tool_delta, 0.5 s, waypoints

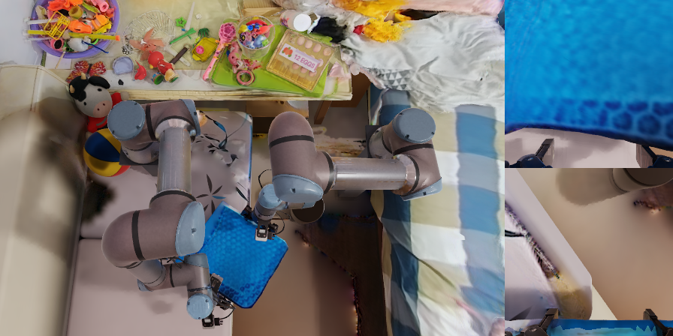R 16 1596 184, -16 96 -24, 82 -1 -57, 88. L -148 1589 -65, 4 100 7, 89 0 -45, 87. Camera 2004, 0 97 26, 100 0 0

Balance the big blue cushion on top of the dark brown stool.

R527497487498498491500 L536529504501501490501
